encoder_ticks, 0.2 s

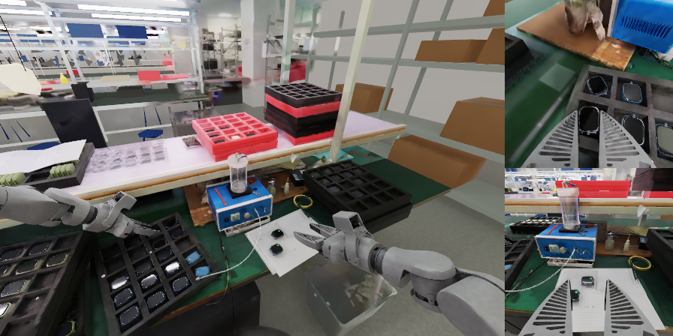R joints -99 -33 7 -136 27 -41 14, 358 -151 153, 76 45 -47, 51 -86 0, 61. L joints -24 64 147 -67 -84 -3 -30, 459 428 46, 49 -34 -80, -58 -82 0, 34. Base. Camera -115 26 671, 86 0 -51, 0 -100 0
919,1669,2124,497,2353,1585,2204,61,1772,2774,3718,1290,1088,2015,1705,34,0,0,2048

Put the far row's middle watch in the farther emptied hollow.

919,1669,2124,497,2353,1585,2204,62,1732,2799,3737,1237,1117,2027,1743,31,0,0,2048
